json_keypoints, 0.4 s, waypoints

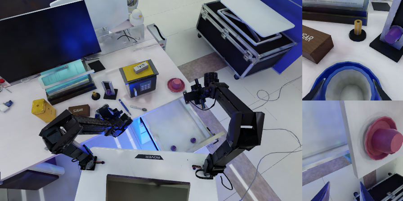R 397 -238 92, 40 24 -88, 83 30 46, 37. L 263 268 50, 68 60 -43, 66 -75 -1, 61. Camera -105 -2 873, 50 1 -87, 6 -100 2
{"right": {"points": [348.4, -267.3, 197.7, 373.0, -246.7, 78.5, 420.9, -229.6, 105.2]}, "left": {"points": [181.6, 195.7, 101.2, 289.6, 237.1, 49.7, 235.9, 298.1, 50.1]}}

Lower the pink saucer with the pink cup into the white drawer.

{"right": {"points": [388.4, -234.0, 172.4, 417.7, -215.1, 54.9, 456.5, -194.9, 78.4]}, "left": {"points": [164.1, 181.9, 121.7, 274.1, 215.2, 62.7, 211.1, 287.2, 63.4]}}
